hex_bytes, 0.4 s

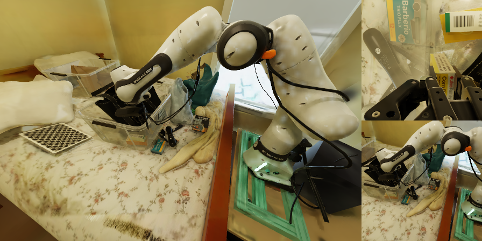R -170 482 529, 30 95 -2, -93 29 22, 25. Camera 596, 5 63 78, 100 -7 0

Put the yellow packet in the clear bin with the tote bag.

7FF8058777F57F47FFF49
